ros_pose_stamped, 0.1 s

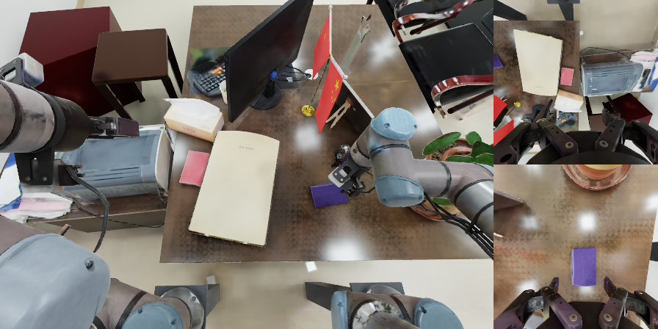R 389 -204 122, 0 0 -100, -99 -14 0, 87. L 369 366 436, 49 0 -87, -1 100 0, 87. Camera 125 109 804, 42 -1 -91, -1 -100 1
right_pose: {position: {x: 0.3890, y: -0.2042, z: 0.1224}, orientation: {x: 0.755, y: -0.656, z: -0.003, w: 0.000}}
right_gripper: {position: 0.0869}
left_pose: {position: {x: 0.3691, y: 0.3661, z: 0.4365}, orientation: {x: -0.003, y: 0.968, z: -0.001, w: 0.251}}
left_gripper: {position: 0.0874}

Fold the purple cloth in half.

right_pose: {position: {x: 0.3785, y: -0.2065, z: 0.1519}, orientation: {x: 0.755, y: -0.656, z: -0.002, w: 0.000}}
right_gripper: {position: 0.0876}
